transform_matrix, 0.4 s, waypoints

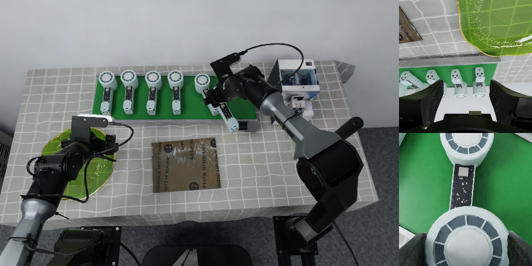R 409 -87 149, 38 18 -91, 46 -89 1, 52. L 275 265 161, 61 -7 -79, 13 99 1, 66. Camera -9 7 857, 38 -3 -92, -5 -100 1
right matrix: 0.807 0.456 0.376 0.409 0.418 -0.890 0.183 -0.087 0.418 0.010 -0.909 0.149; gripper: 0.052
left matrix: -0.786 0.126 0.605 0.275 0.104 0.992 -0.071 0.265 -0.609 0.007 -0.793 0.161; gripper: 0.066

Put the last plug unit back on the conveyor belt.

right matrix: 0.839 0.361 0.406 0.485 0.329 -0.933 0.148 -0.140 0.432 0.010 -0.902 0.145; gripper: 0.038
left matrix: -0.786 0.126 0.606 0.275 0.104 0.992 -0.071 0.265 -0.610 0.007 -0.793 0.162; gripper: 0.068
